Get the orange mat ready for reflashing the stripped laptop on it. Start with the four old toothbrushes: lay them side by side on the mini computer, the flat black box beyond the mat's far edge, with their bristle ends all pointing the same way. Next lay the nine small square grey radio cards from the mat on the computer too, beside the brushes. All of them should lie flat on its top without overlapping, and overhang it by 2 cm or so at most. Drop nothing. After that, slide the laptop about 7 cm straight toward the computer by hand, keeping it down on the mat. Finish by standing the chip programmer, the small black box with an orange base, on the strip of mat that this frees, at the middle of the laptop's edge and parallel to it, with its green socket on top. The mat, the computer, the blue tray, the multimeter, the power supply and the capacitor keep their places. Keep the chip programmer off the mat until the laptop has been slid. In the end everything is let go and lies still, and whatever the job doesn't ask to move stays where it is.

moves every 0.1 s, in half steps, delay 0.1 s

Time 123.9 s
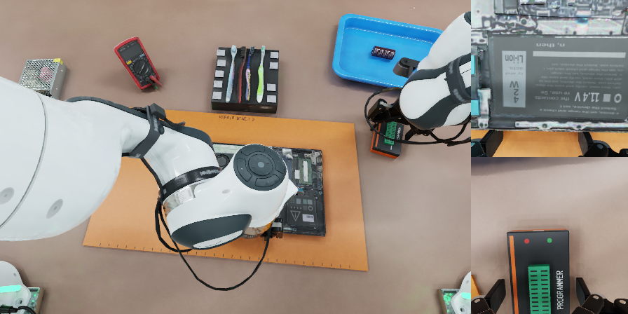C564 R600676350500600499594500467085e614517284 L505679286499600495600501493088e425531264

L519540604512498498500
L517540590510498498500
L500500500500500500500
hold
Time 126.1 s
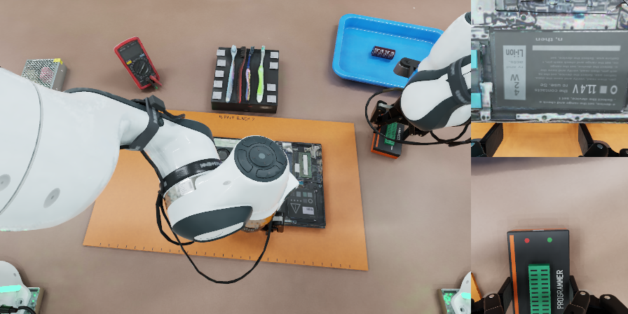C564 R600675350500600500594500467067e615517282 L505677287499600496600501492088e423529265

R478398486500490502490 L476386504500502500500
R460384470500482504490 L454360512500506500500
R426402441500462504490 L410368533502516498500
R399428419500448504490 L372386547504524498500
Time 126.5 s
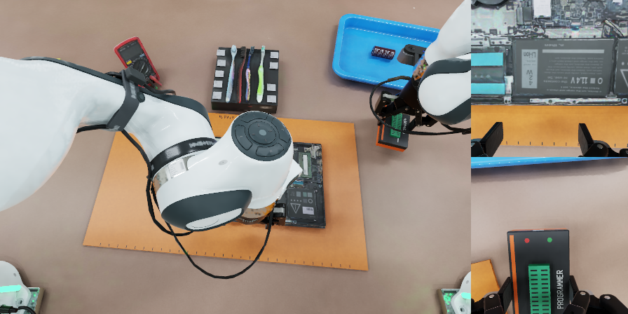C564 R596661348501600500597499475067e622512273 L502659289498600496600501491088e412521263

R379460403498436504490 L342428557504530496500
R367482397498428502490 L328460563504534496500
R365494399500422500490 L327484565504536496500
R367498403500420500490 L333492567504536496500
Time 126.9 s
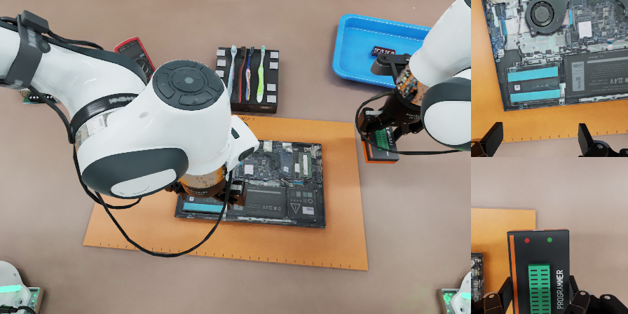C564 R577657332500600500600500508067e625509264 L478650298497600497597502477088e393512263

R367496407500420500490 L339494567506536494500
R367494411500418502490 L345492569506536494500
R365494413500420502490 L361490565506534492500
R359494415500420502490 L374486561506532492500
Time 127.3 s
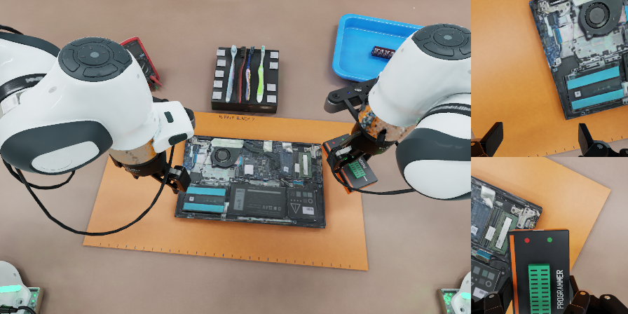C564 R558657316500600500589500546067e622509261 L452652308497600498592502462088e378509262

R353496415498420502490 L416484547506524492500
R349502415498420500490 L450484534506516492500
R347508413496420498490 L482484522506512494500
R343512411496422496490 L500488520506508496500
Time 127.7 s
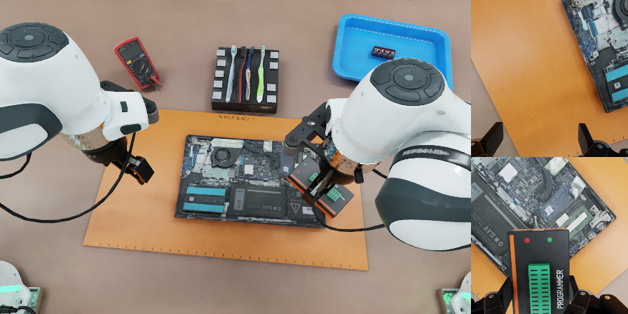C564 R540654301499600502564499577067e617510259 L440651312498600498589500454088e368508261

R341516409496422496490 L508488520506506496500
R339516407496422496490 L508490522506506496500
R351536415496426496490 L508490524506506496500
R363556423496432496490 L508490524506506496500
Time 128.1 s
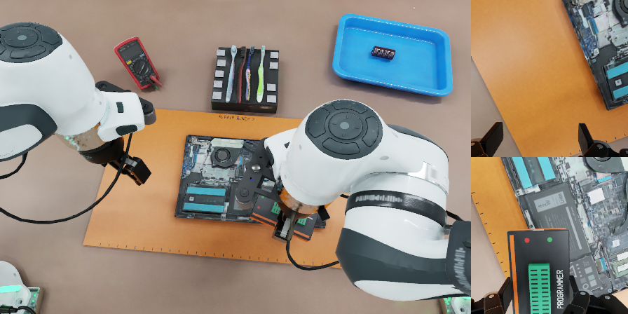C564 R522654288498600502535499594067e608512259 L440651311499600498589500454088e367508260

R396576449496450496490 L506490520506504498500
R424590471496466496490 L504492516
R448588490496478498490 L504494510
R462582498498486498490 L504494506
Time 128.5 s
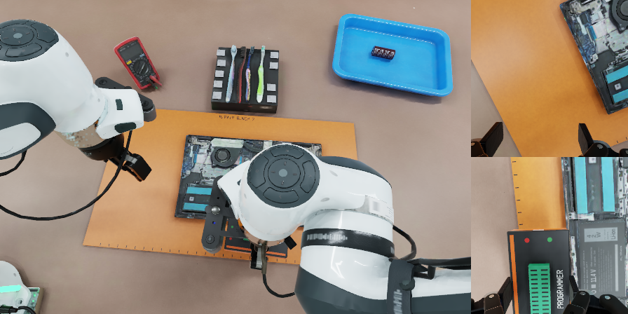C564 R510662279500600501512499599067e597517260 L440650314500600500588500452088e367508260

R468566500498490500490 L504496502
R472552502498492500490
R472540502498494500490
R474532502
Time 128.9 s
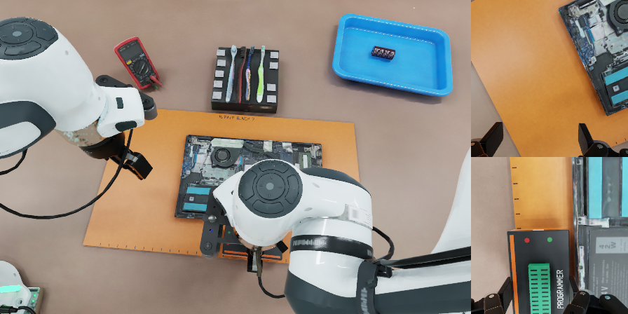C564 R509670279500600500510500600067e590521262 L441650314500600501587500452088e367508260

R474526502
R474524504
R476520504
R476520504
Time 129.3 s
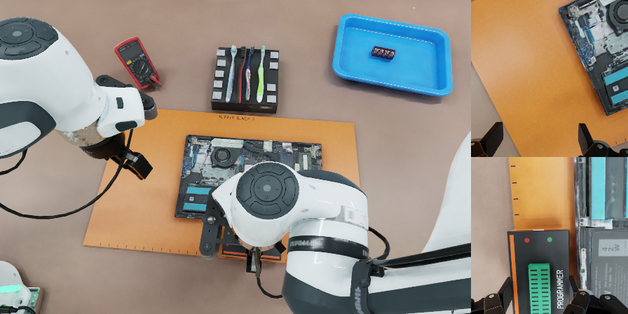C564 R509672279501600500509500600067e589522263 L441650314500600501587500452088e367508260

R476518502
R476518502
R480518502
R486514502
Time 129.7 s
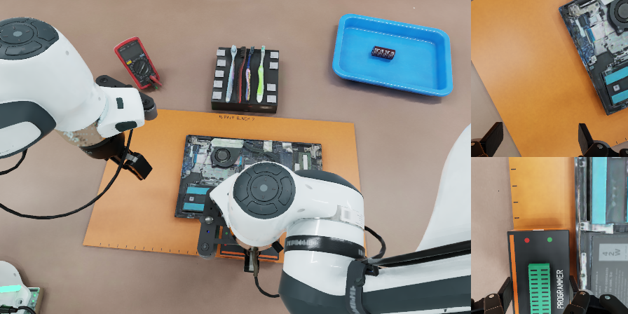C564 R507673279500600500508500600067e588523263 L441650314500600501587500452088e367508260

R492510500
hold
R502496500
R504496498
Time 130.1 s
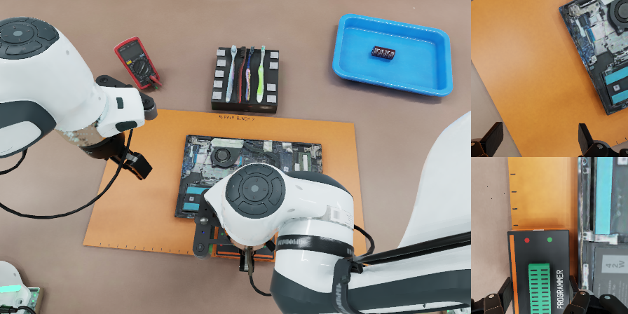C564 R505675279500600500507500600067e585524264 L440650314500600501587501452088e367508260

R504496498
R504496498
R504496498
R504496498
R504496498
R504496498
R504496498
R504496498
R504496498
R504496498
R504496498
R504496498
R506496498
R506496498
R504498498
R502498500500500500514
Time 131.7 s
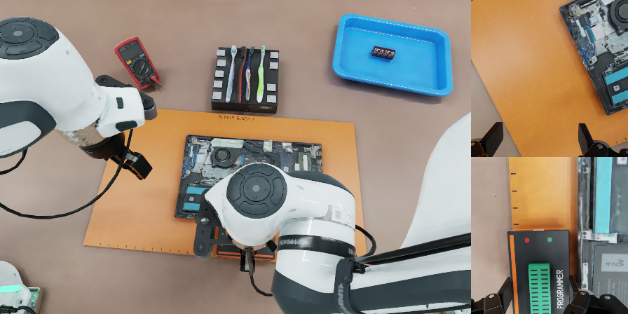C564 R506674279500600500507500600067e586524263 L440650314500600501588501452088e367508260

R500500500500500500507
R500500500500500500507
R500498500
R502488500
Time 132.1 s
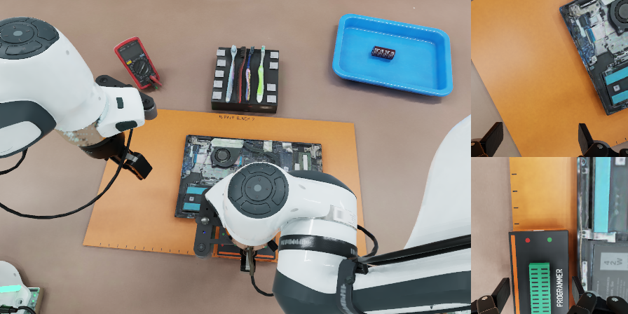C564 R506674279500600500507500600075e586524263 L440650314500600501588501452088e367508260

R502480498
R504456498
R504436498
R504420496
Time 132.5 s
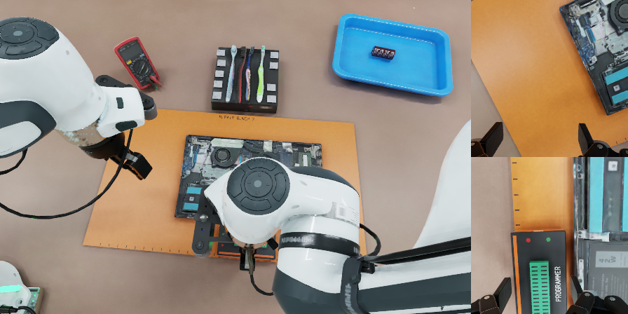C564 R505668280500600500508500600073e590521262 L440650314500600501588501452088e367508260

R504412496
R506420494498498500515
R506432494498498500515
R506454496498498500515
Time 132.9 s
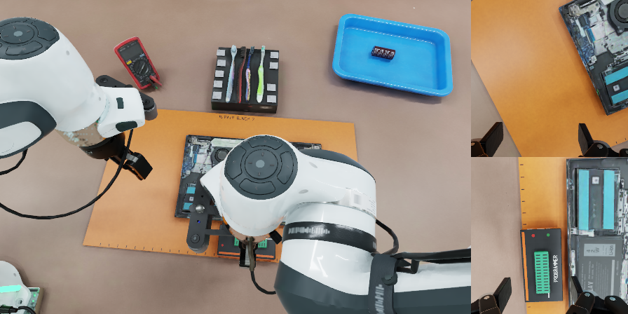C564 R505656280500600500508500600079e596517260 L441650314500600501588501452088e367508260

R506474498
R504492498
R502504498
R500508500
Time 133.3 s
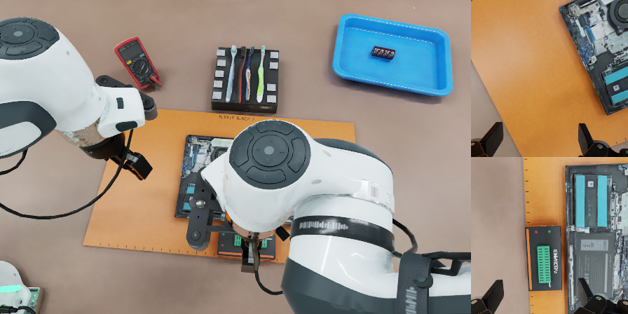C564 R506650279499600500508500600088e601515258 L441650314500600501588501452088e367508260

R500508500
R498508500
R496508502
R496506504
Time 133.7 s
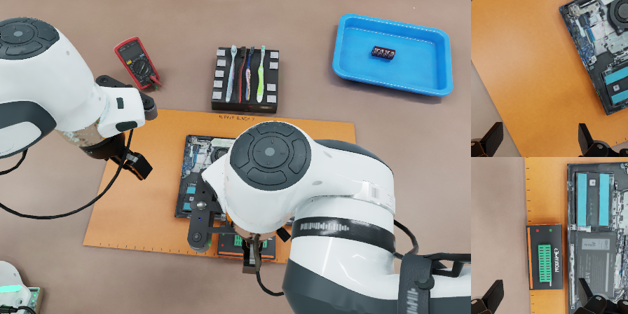C564 R507650279500600499507501600088e601515258 L441650314500600501588501452088e367508260

R496506504
R496506502
R494506500
R494504500
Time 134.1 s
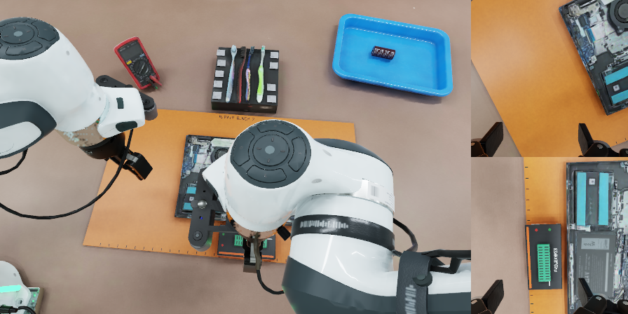C564 R507651279500600499507501600088e601515259 L441650314500600501588501452088e367508260

R492502500
R492498502
R492498502
R494498502
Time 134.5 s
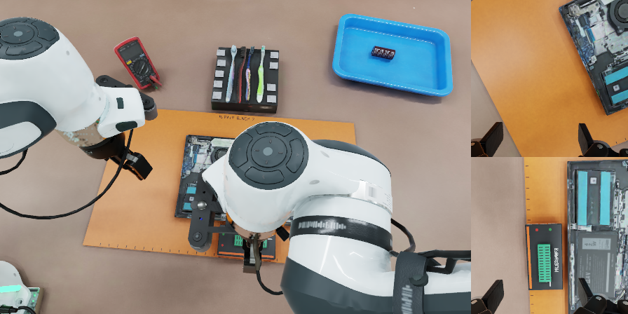C564 R507651279500600499507501600088e600515259 L441650314500600501588501452088e367508260

hold
hold
hold
hold
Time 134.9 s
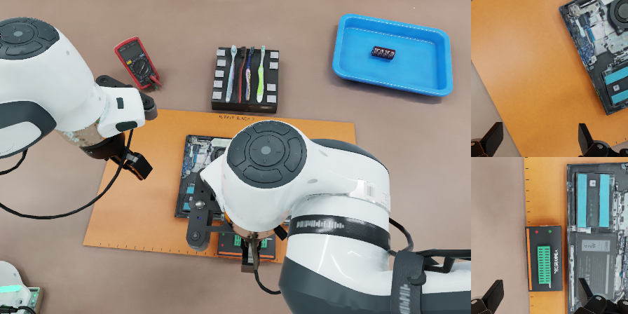C564 R506651279500600499507501600088e600515259 L441650314500600501588501452088e367508260

hold
hold
hold
hold
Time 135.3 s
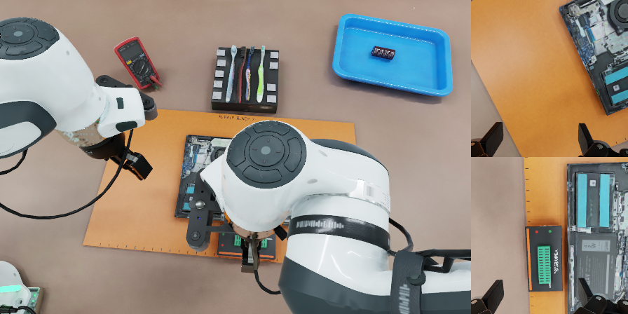C564 R506651279500600499507501600088e600515259 L441650314500600501588501452088e367508260

hold
hold
hold
hold
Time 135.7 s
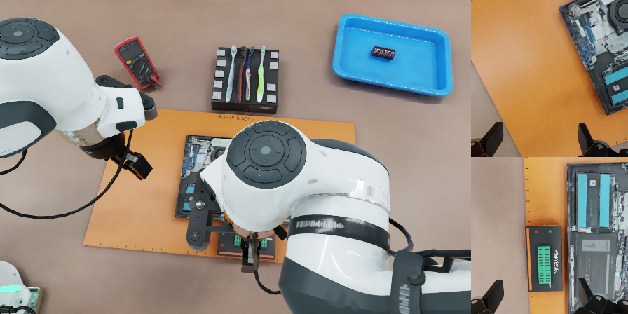C564 R506651279500600499507501600088e600515259 L441650314500600501588501452088e367508260

hold
hold
hold
hold
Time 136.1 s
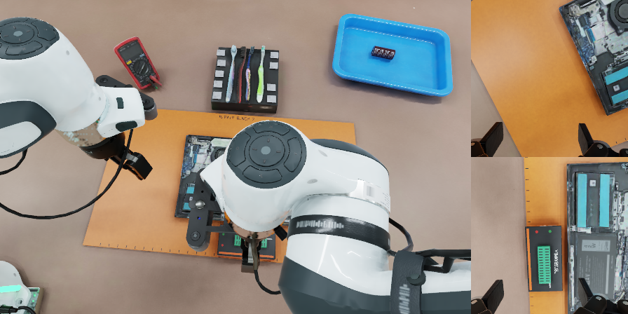C564 R506651279500600499507501600088e600515259 L441650314500600501588501452088e367508260

done
